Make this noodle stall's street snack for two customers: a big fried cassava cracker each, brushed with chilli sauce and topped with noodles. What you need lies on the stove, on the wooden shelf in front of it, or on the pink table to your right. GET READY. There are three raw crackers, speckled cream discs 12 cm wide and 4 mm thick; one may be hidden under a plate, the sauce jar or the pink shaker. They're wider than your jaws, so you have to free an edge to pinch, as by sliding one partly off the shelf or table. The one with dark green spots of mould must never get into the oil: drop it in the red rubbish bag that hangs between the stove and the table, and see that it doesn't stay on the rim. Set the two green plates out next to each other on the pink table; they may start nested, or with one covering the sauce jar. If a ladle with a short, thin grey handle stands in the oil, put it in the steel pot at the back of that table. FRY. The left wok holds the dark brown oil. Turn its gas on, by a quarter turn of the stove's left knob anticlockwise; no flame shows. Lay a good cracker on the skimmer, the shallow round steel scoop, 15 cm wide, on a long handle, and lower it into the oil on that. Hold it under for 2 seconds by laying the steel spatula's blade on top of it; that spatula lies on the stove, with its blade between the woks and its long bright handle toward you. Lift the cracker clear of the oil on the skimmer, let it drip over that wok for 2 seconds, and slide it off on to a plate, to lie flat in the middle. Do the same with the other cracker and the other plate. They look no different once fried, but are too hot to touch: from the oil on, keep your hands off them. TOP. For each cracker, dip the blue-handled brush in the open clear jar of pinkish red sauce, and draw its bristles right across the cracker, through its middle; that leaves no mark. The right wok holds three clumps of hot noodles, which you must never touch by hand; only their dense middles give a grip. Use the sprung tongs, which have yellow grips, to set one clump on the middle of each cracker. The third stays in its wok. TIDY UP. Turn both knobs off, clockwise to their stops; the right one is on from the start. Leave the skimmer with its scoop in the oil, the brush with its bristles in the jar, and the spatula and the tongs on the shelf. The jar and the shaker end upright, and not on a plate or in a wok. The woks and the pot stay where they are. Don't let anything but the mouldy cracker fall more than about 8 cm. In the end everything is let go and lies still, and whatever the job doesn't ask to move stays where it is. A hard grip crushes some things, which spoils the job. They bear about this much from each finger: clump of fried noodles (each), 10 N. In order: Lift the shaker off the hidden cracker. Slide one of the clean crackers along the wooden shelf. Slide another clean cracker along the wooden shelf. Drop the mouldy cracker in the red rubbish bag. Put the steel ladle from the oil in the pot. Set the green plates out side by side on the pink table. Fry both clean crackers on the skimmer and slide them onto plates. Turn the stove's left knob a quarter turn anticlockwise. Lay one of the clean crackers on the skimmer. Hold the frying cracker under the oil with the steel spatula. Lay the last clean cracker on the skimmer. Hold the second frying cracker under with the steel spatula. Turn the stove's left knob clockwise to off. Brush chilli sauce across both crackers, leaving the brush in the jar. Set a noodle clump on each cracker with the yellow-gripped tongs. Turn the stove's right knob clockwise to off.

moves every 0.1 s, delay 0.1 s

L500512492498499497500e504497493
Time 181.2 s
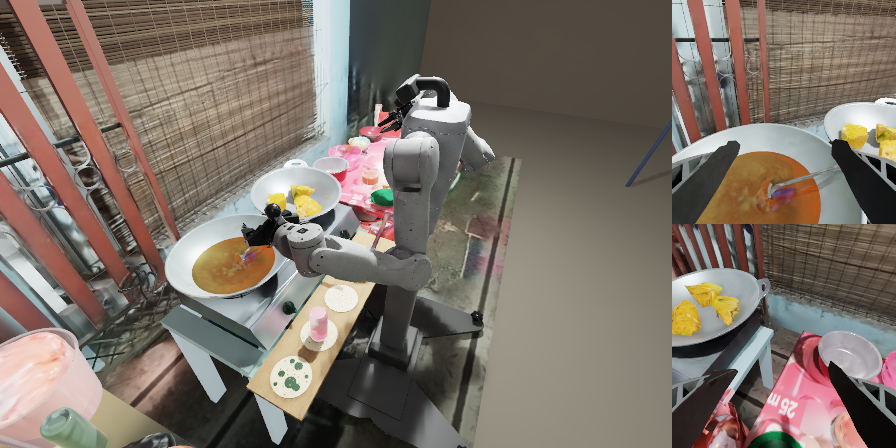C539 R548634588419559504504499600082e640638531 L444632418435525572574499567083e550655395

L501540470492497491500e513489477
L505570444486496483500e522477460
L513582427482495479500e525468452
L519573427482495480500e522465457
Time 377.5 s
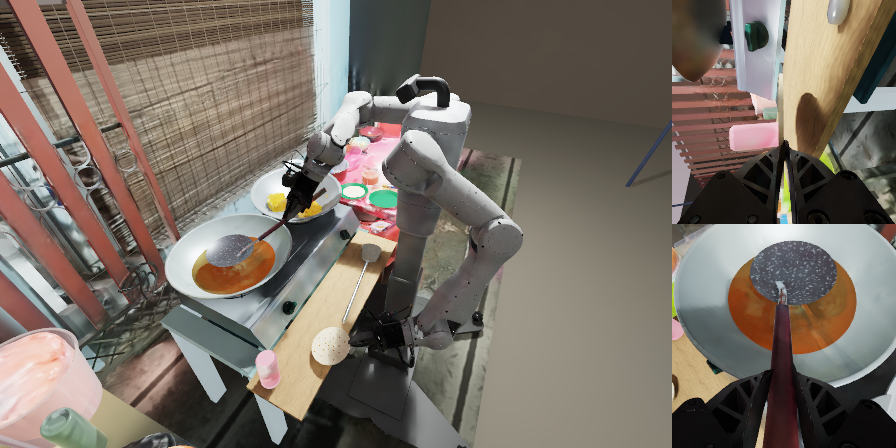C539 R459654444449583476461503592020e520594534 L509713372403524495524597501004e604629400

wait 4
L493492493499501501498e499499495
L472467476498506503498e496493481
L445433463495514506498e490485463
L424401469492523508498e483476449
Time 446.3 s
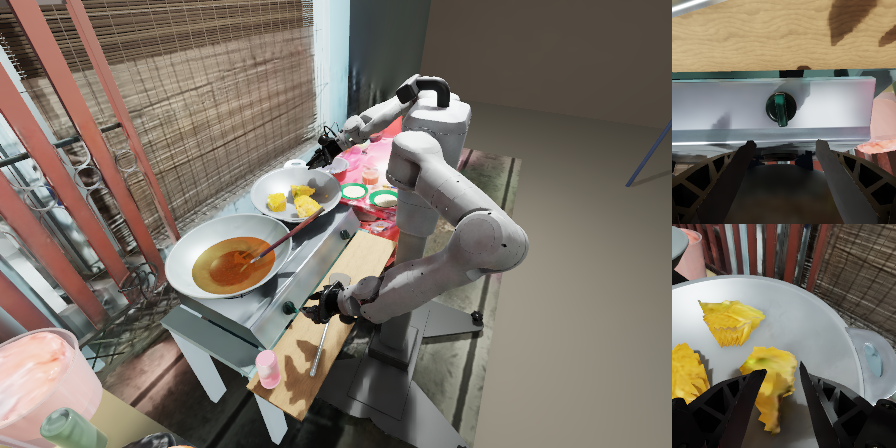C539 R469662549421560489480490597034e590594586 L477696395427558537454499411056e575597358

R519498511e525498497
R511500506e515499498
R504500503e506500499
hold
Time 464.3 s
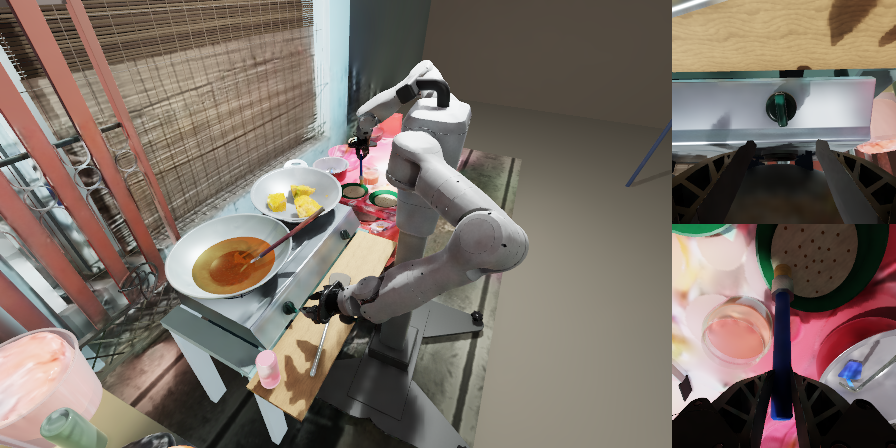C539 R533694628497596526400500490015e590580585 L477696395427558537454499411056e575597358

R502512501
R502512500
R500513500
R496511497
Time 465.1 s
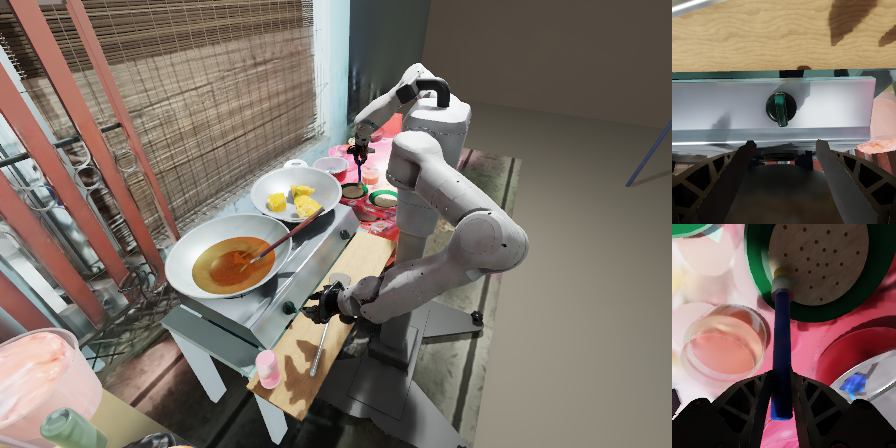C539 R530702627498596526400500491015e583582585 L477696395427558537454499411056e575597358

R487500490
R491501492
R491501492
R489501491
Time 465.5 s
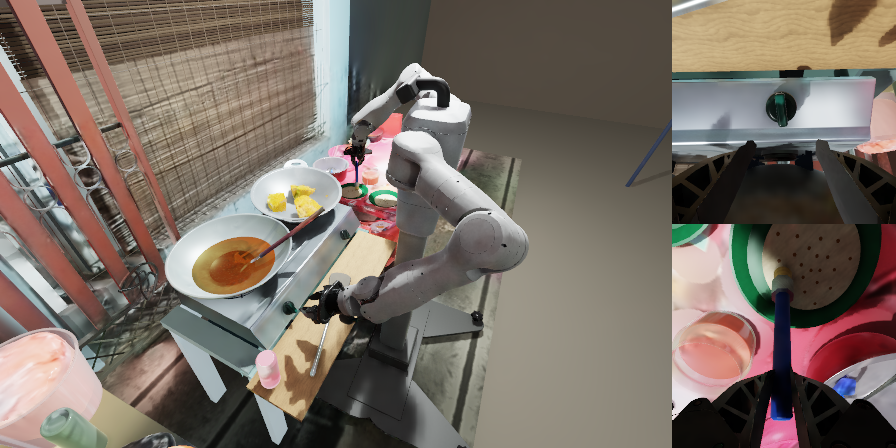C539 R526702624498596526400500491015e580582585 L477696395427558537454499411056e575597358

R487501490
R490501492
R491501492
R489501492
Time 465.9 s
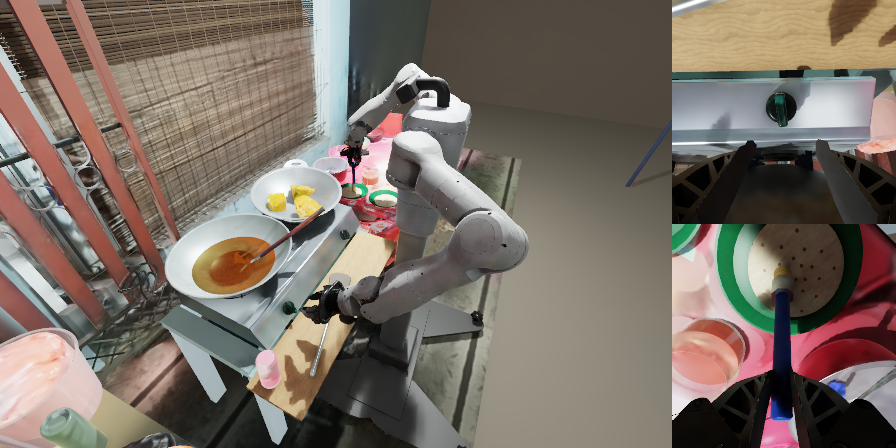C539 R522702621498596526400500491015e576582585 L477696395427558537454499411056e575597358

R488501491
R491501493
R491501493
R489501492
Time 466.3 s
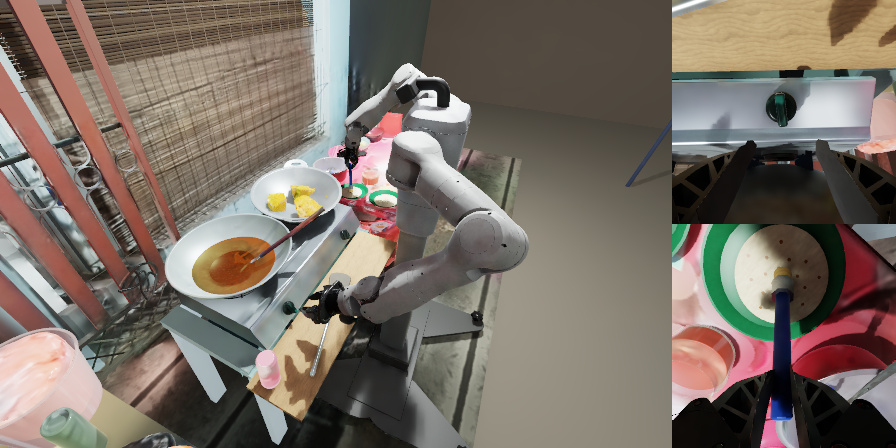C539 R518702618498596526400500490015e573582584 L477696395427558537454499411056e575597358

R487500491
R490500493
R491500493
R490500492
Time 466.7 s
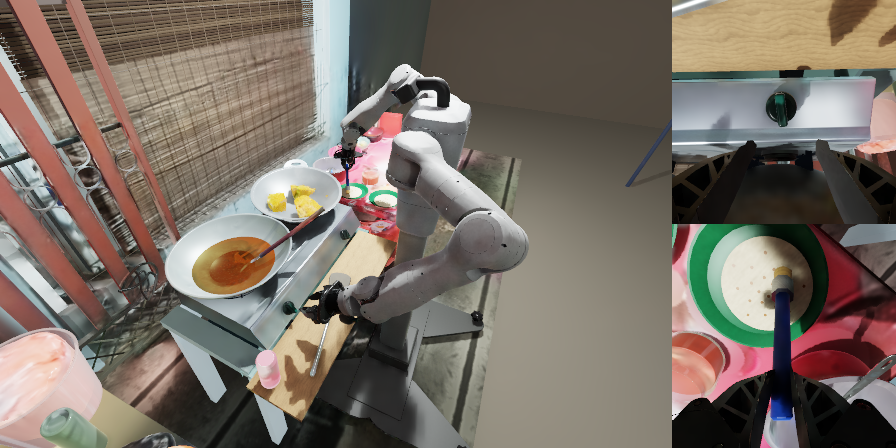C539 R514702615498596526400500490015e570582583 L477696395427558537454499411056e575597358

R488499491
R490499493
R493494495
R495490497
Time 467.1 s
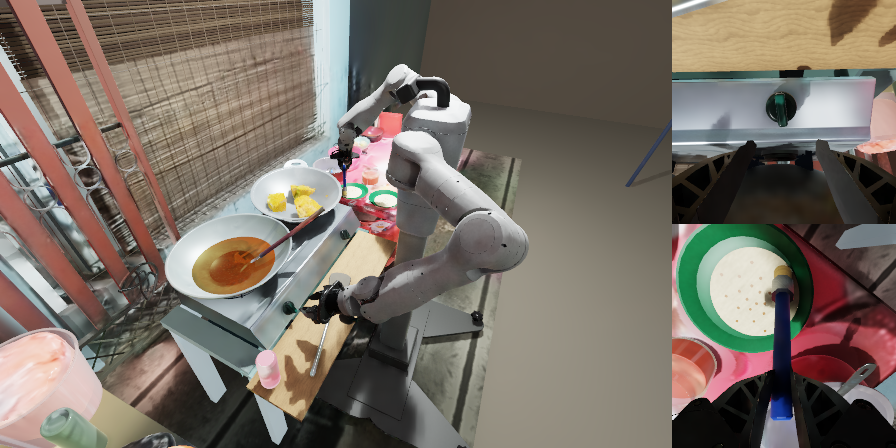C539 R510702612498596526400500490015e567582582 L477696395427558537454499411056e575597358

R495486497
R495486497
R497486498
R499485499
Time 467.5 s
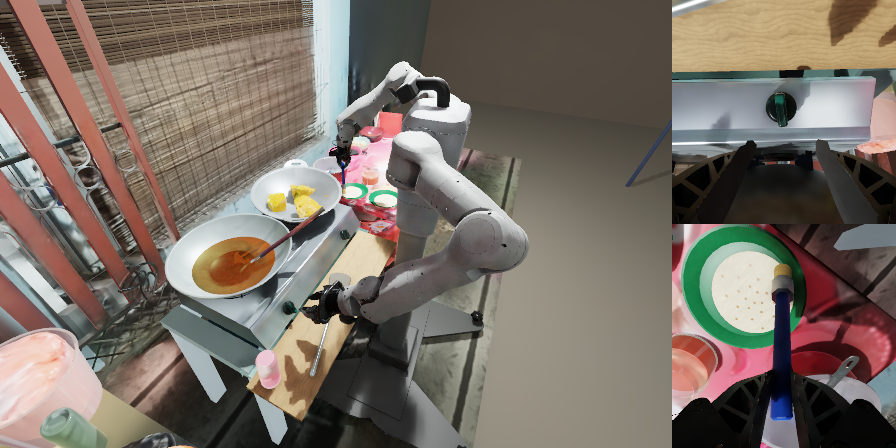C539 R508697610498596526400501490015e568580582 L477696395427558537454499411056e575597358

R500484500
R500485501
R500485501
R501488501
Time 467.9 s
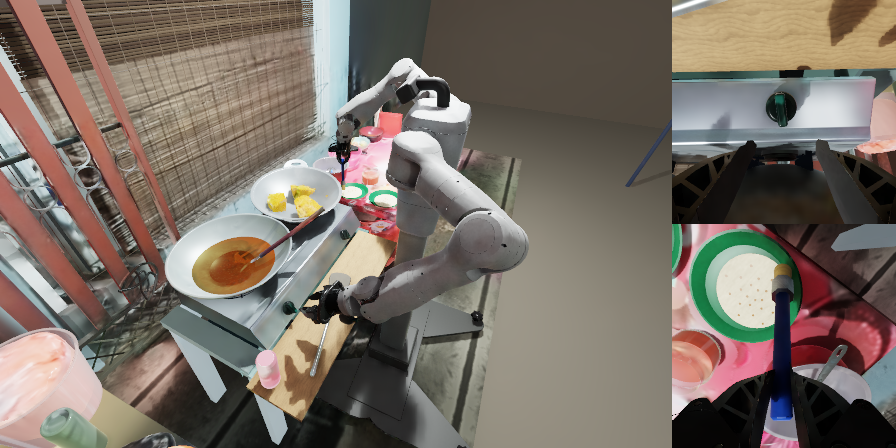C539 R508691610498597526400500490015e570577582 L477696395427558537454499411056e575597358

R501494501
R502499501
hold
hold
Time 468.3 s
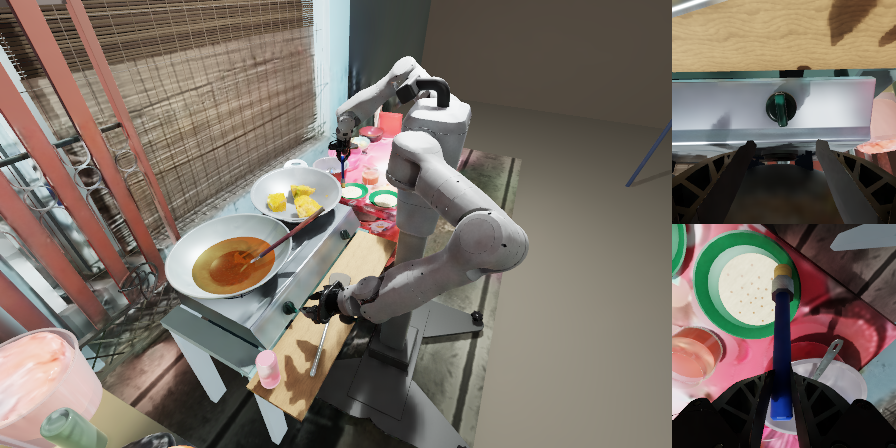C539 R508688610497597526400500490015e571576582 L477696395427558537454499411056e575597358

hold
hold
R502498505501499500490e502498500
R507494518502499501490e506495500
R515489534504500501490e511491500
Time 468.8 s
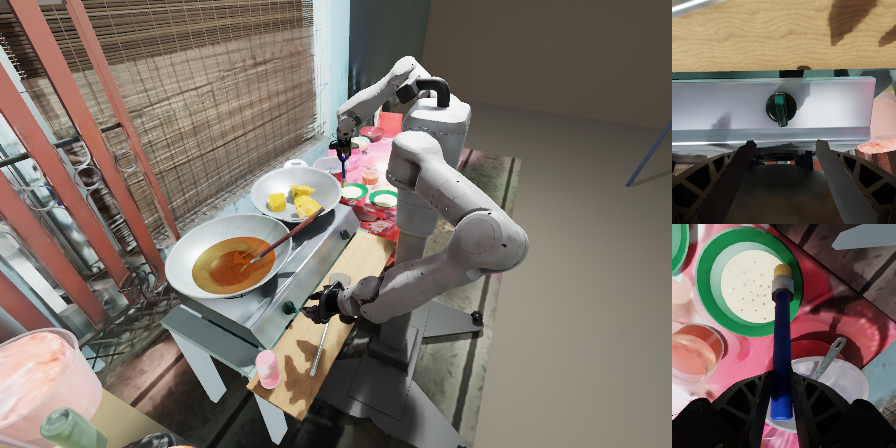C539 R508688612497596527401500489015e572575583 L477696395427558537454499411056e575597358

R526484550506500501490e515487500
R534481557506500501490e519485499
R543478559506501500490e523485499
R548478556505501500490e524486498
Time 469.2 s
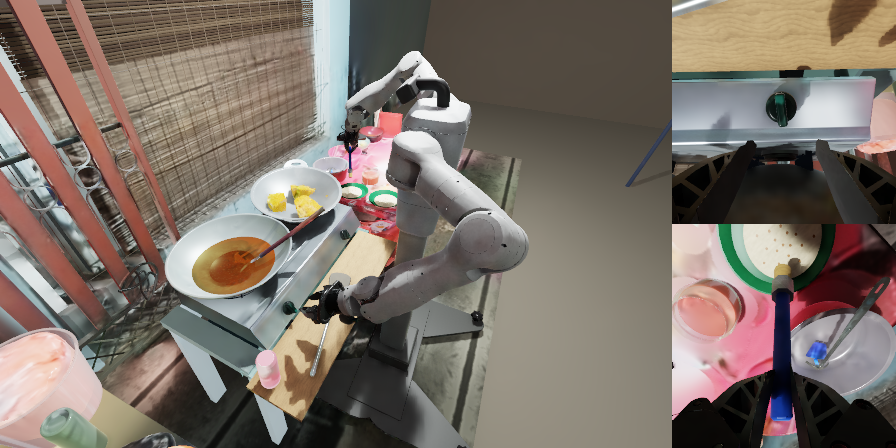C539 R519682631496594533401500488015e578570583 L477696395427558537454499411056e575597358

R551480549503501500490e525488498
R551483541e523490497
R545487531e520492497
R536490522500502500490e516495498
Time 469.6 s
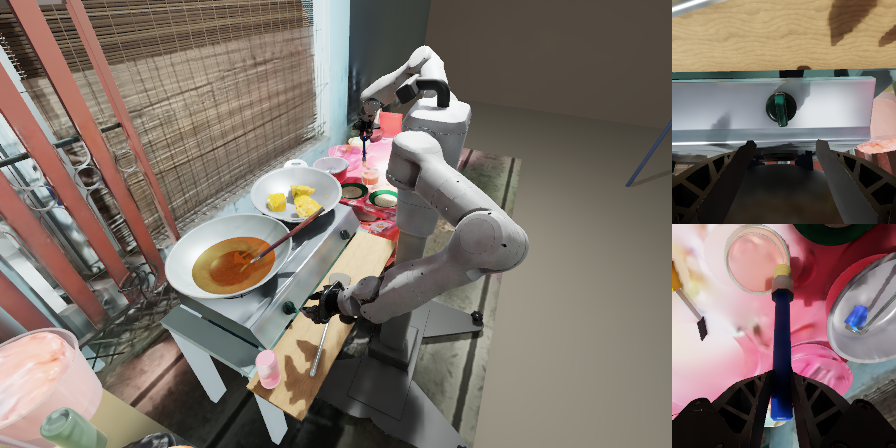C539 R539675649496593536401500488015e587566582 L477696395427558537454499411056e575597358

R523494512e510497499
R508497506e504498499
R501499502
hold
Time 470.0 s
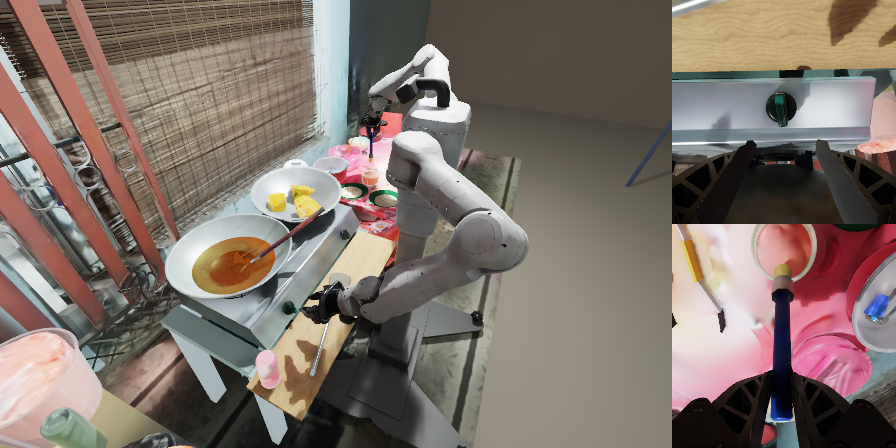C539 R547673654497593536401500490015e591565582 L477696395427558537454499411056e575597358

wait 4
R500505497
R500511495
R501515493
R500514494
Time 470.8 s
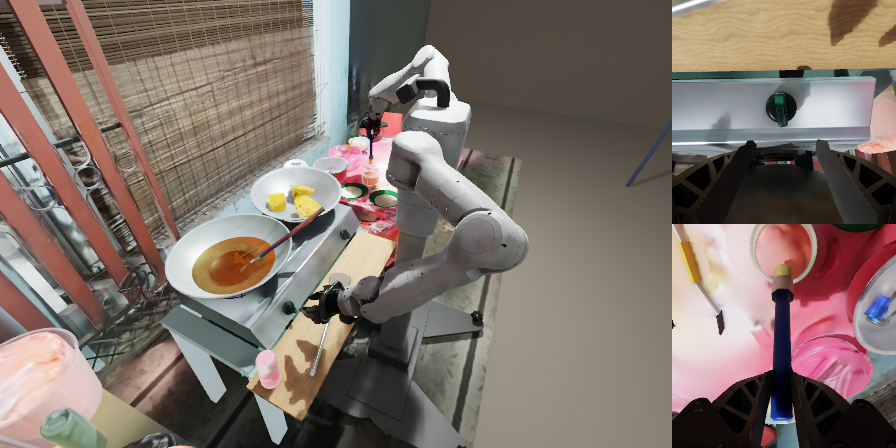C539 R547676653496593536401500490015e591566582 L477696395427558537454499411056e575597358

R500511495
R500511495
R500513494
R501515493
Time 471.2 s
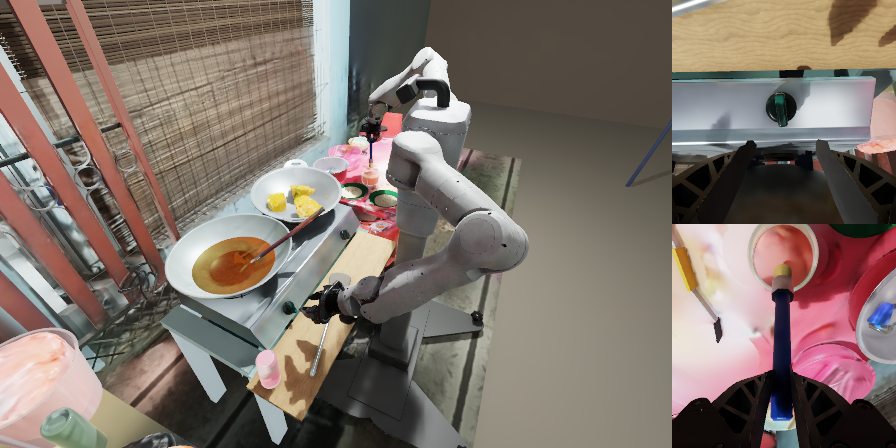C539 R547680651496593536401500490015e590567582 L477696395427558537454499411056e575597358

R501515493
R501511495
R500511495
R500512495
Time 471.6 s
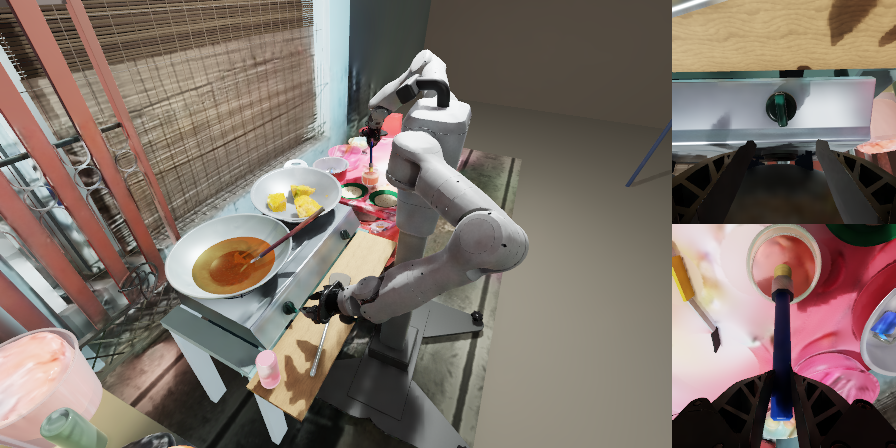C539 R547685649496593536401500490015e590569583 L477696395427558537454499411056e575597358

R501514493
R501514494
R500511495
R500511495
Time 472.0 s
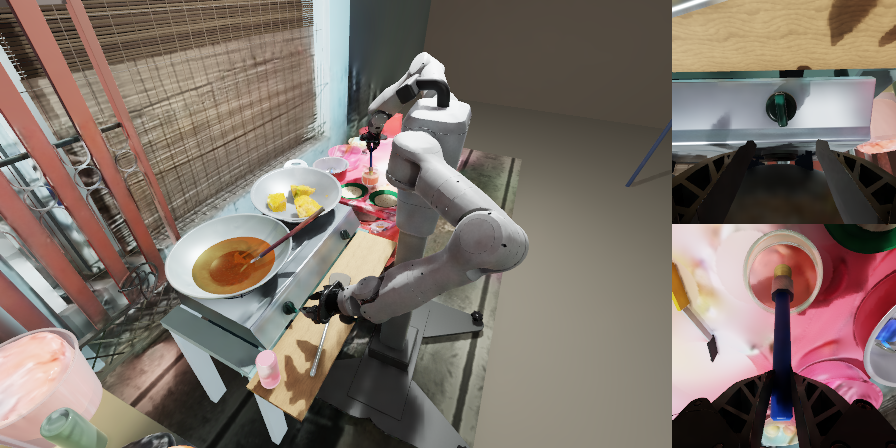C539 R547690647496593536401500490015e589572584 L477696395427558537454499411056e575597358

R500513495
R501515493
R501515493
R500509495
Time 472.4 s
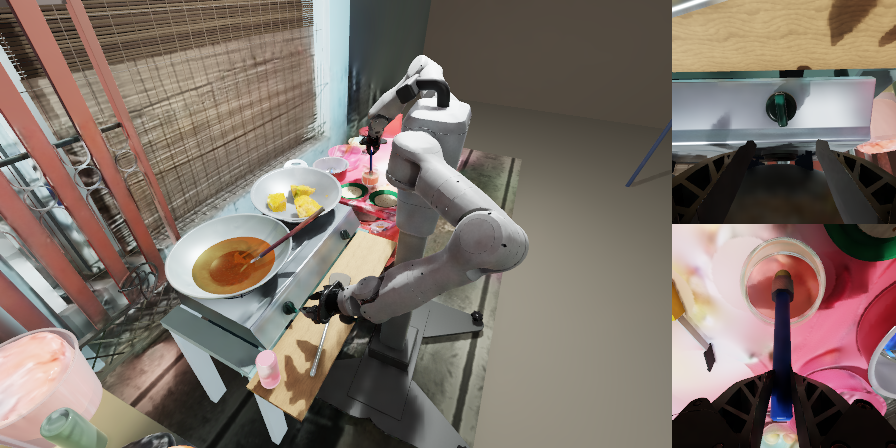C539 R547695645496593536401500490015e587574584 L477696395427558537454499411056e575597358

R501503498
hold
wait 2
R500495502
R499489504
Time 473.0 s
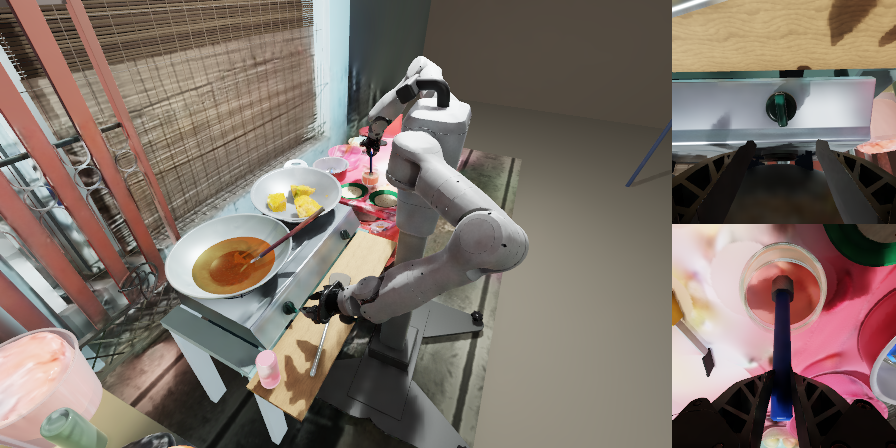C539 R547697644496593536401500490015e587574584 L477696395427558537454499411056e575597358

R500486506
R500486506
R500487506
R500486507
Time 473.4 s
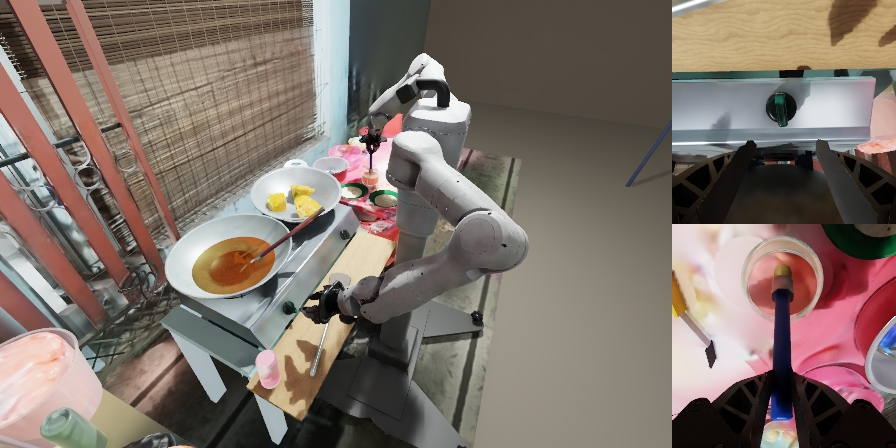C539 R547692646496593536401500490015e589572584 L477696395427558537454499411056e575597358

R500485507
R499485507
R499485507
R500485507
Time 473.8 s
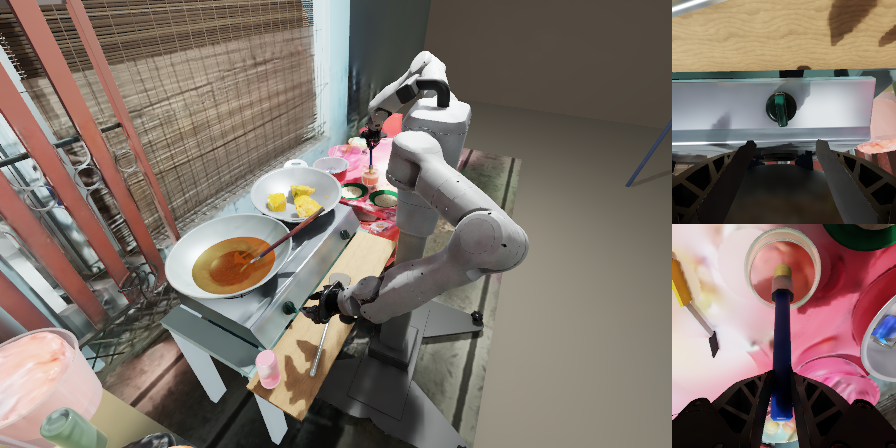C539 R547686648496593536401500490015e590570583 L477696395427558537454499411056e575597358

R500485507
R500486506
R500486507
R500485507
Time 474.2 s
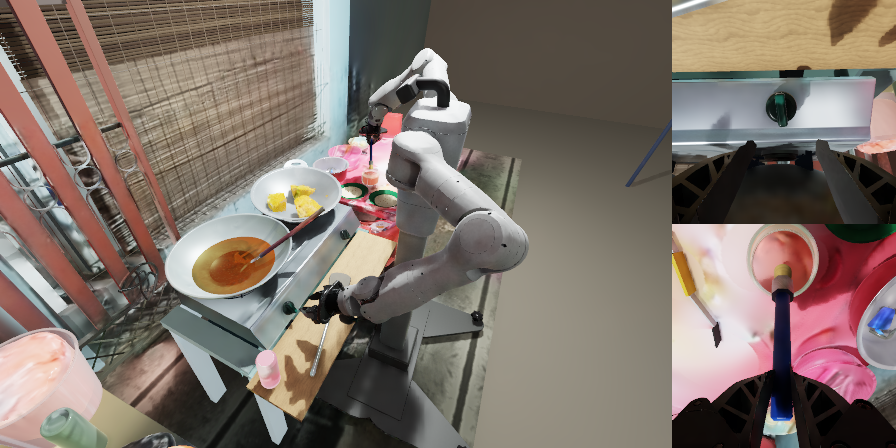C539 R547681650496593536401500490015e590568583 L477696395427558537454499411056e575597358

R500484507
R499485507
R500487506
R500492504
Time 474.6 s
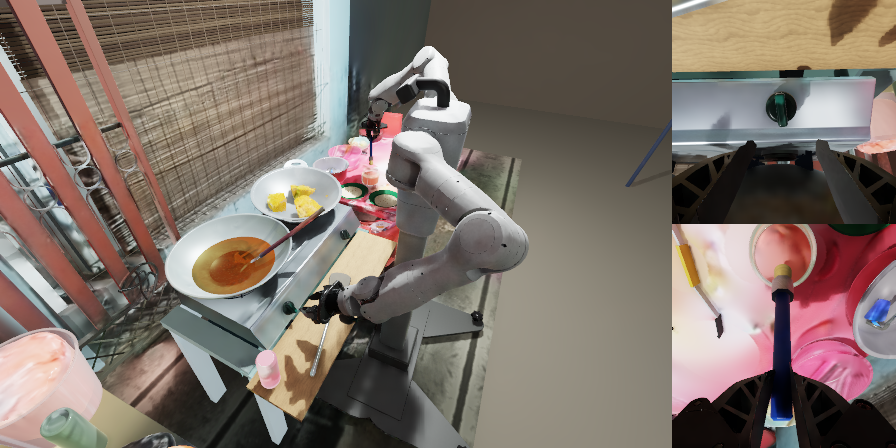C539 R546676652496593536401500490015e591566582 L477696395427558537454499411056e575597358

R501496502
hold
hold
hold
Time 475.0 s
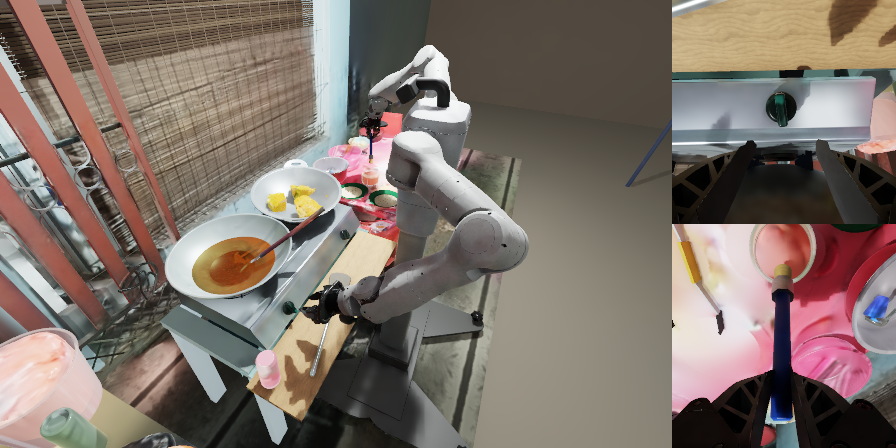C539 R547674653496593536401500490015e592565582 L477696395427558537454499411056e575597358

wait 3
R503501497e502499499
R511504487498497498490e508495498
R520509473496494496490e516492495
R528514459494492496490e524490493
R530518445491491497490e529490491
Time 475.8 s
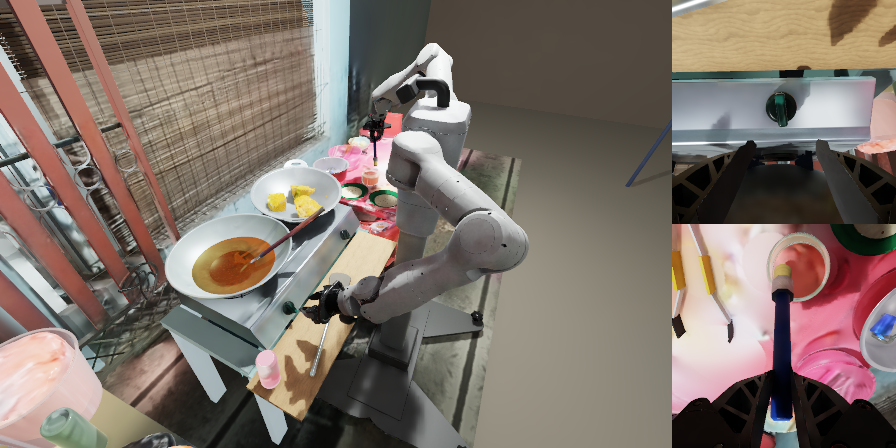C539 R553676646498594533401504484015e596563580 L477696395427558537454499411056e575597358

R528520436489491498490e531493490
R522521430489491499490e531496490
R516519432489491501490e528499491
R508514442491492502490e522500493
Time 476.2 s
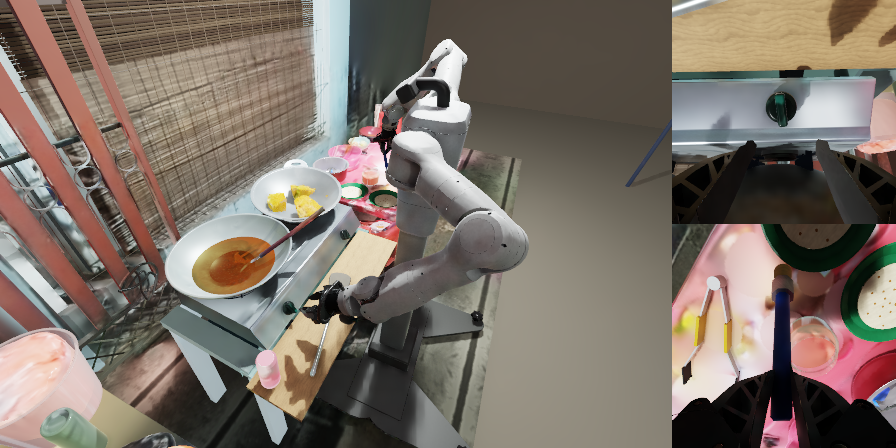C539 R564684621498598519405504470015e607560577 L477696395427558537454499411056e575597358

R503508463494495502490e513501495
R499503484497498501490e506501498
R499501497
hold
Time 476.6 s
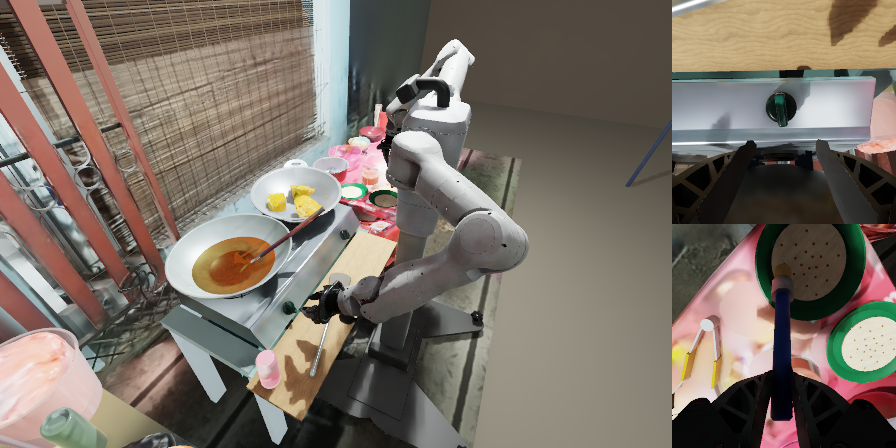C539 R566687608496599512407501464015e612560575 L477696395427558537454499411056e575597358

hold
hold
hold
hold
hold
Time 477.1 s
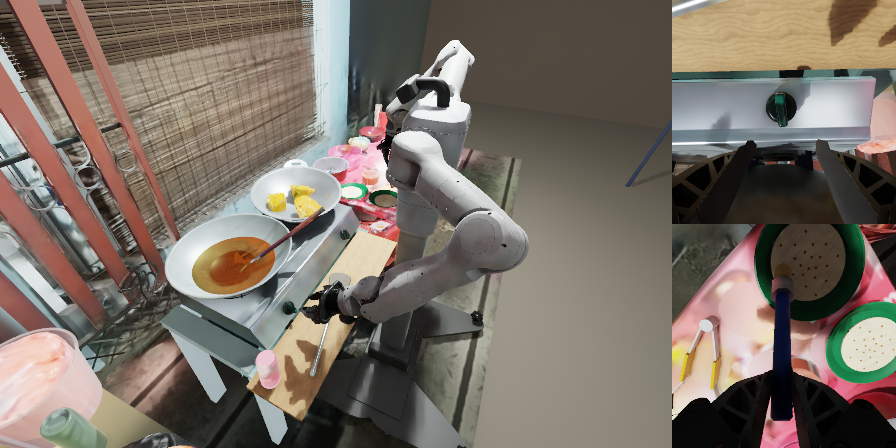C539 R566687608496599511407500464015e612561576 L477696395427558537454499411056e575597358

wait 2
R501506501
R503512502
R503515502
R504515503501500500490
R504514503
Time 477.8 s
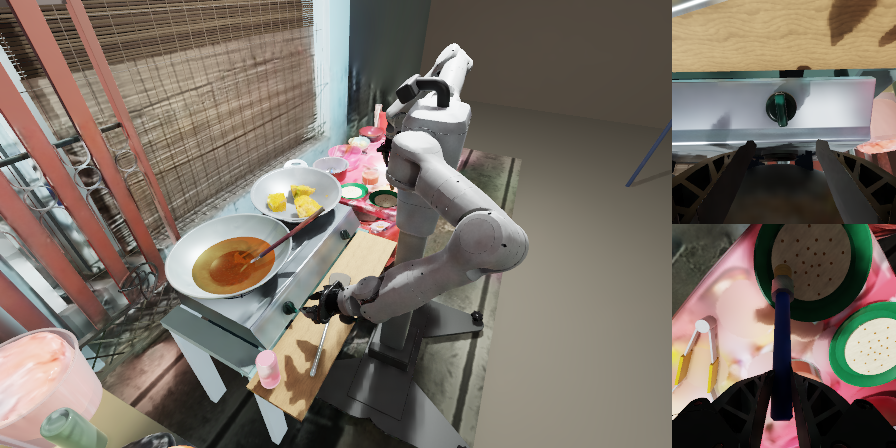C539 R566692609496599512407500464015e612564577 L477696395427558537454499411056e575597358

R504514502
R503514502
R502512501
R501512501
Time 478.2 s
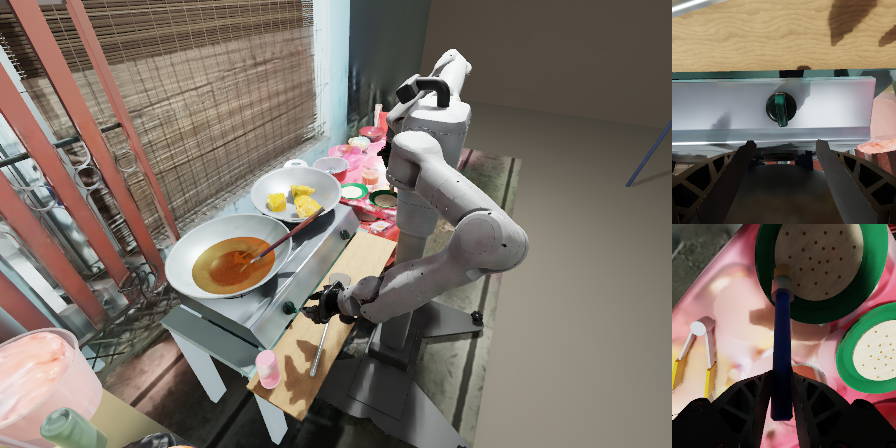C539 R567697610496599512407501464015e613569579 L477696395427558537454499411056e575597358

R500513501
R497511497
R495509493
R492505490
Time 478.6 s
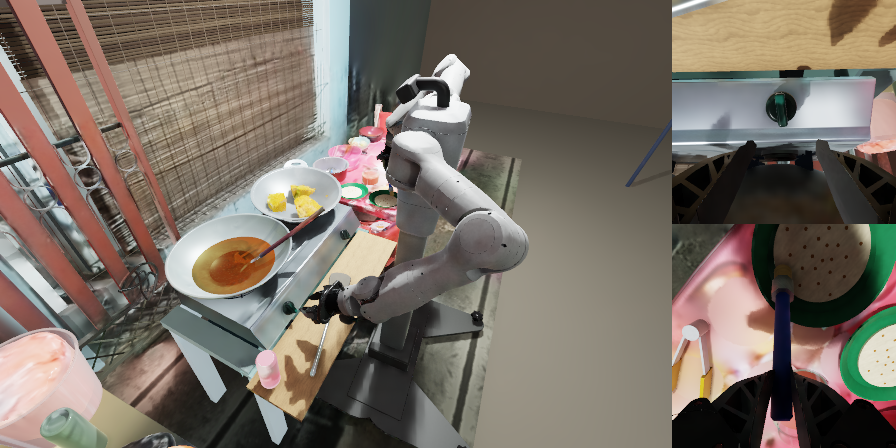C539 R567701610496599513407501464015e613573580 L477696395427558537454499411056e575597358

R490502487
R489500487
R491501489
R491501489
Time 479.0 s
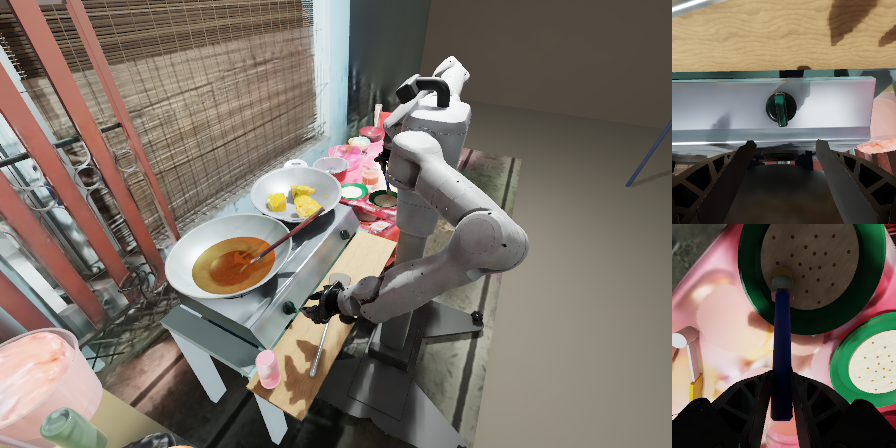C539 R564702606496599513407501464015e613575580 L477696395427558537454499411056e575597358

R490500488
R488500486
R491500490
R491500489
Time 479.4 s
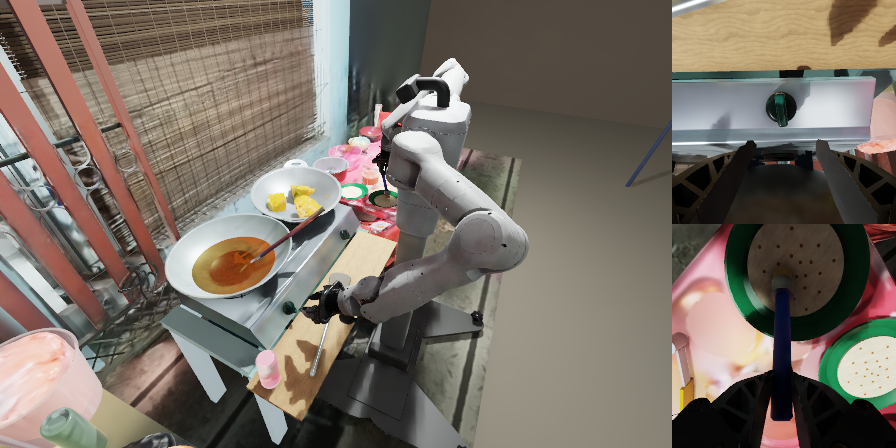C539 R561702602496599513407501464015e613577580 L477696395427558537454499411056e575597358

R490500488
R488500486
R491500490
R491500490
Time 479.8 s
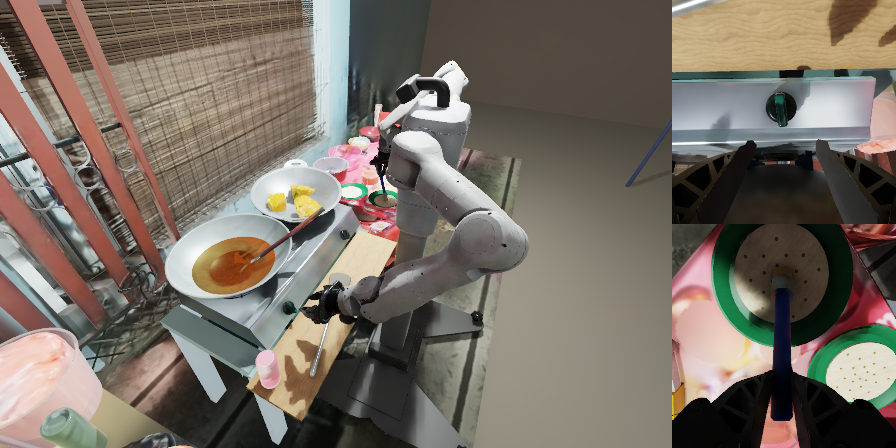C539 R557702598496599513407501464015e614579581 L477696395427558537454499411056e575597358

R490500488
R488500486
R491500489
R491500490
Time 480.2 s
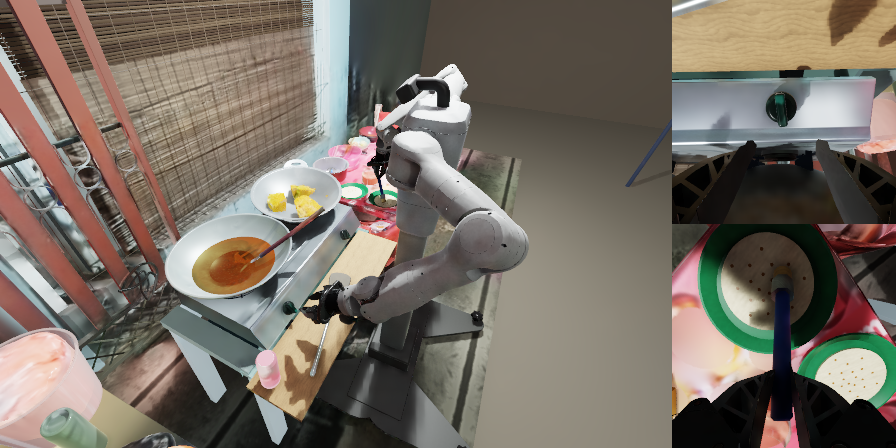C539 R554702594496599513407501464015e614583581 L477696395427558537454499411056e575597358

R490499489
R489499487
R491499490
R494494494
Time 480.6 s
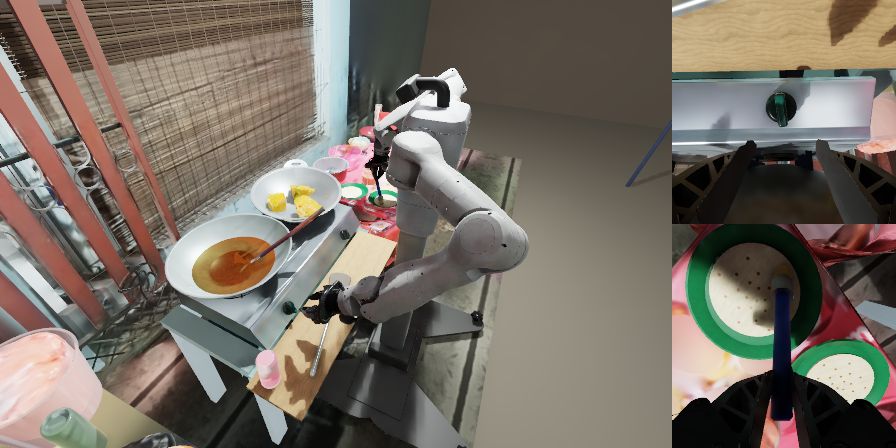C539 R551702590496599513407501464015e614585581 L477696395427558537454499411056e575597358

R496488496
R496485497
R496485497
R497490498
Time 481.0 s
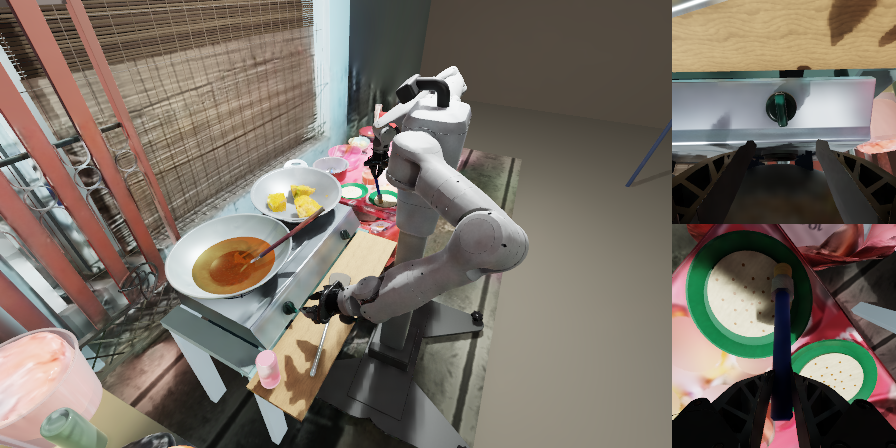C539 R549698588496599512407501464015e614583581 L477696395427558537454499411056e575597358

R499490499
R500487500
R500484501
R500485500
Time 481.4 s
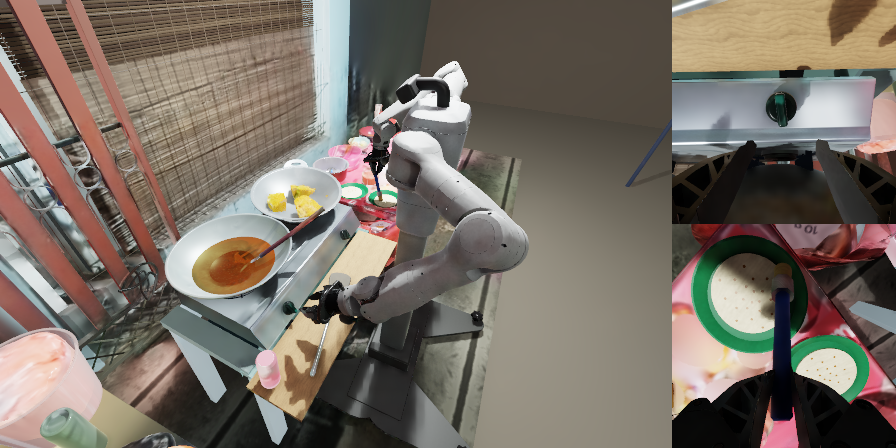C539 R549693588496599512407501464015e614579581 L477696395427558537454499411056e575597358

R501485499
R501490499
R501496500
hold
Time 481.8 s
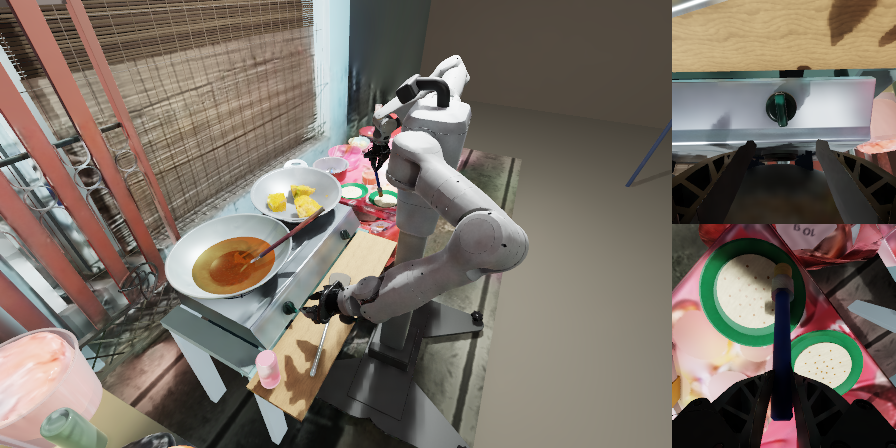C539 R549688588496599513407501464015e614574580 L477696395427558537454499411056e575597358

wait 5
R502500501500501500490e500499500
R507502505500505498490e498497500
R514503512499510496490e496496500
R520504520499514495490e495493500
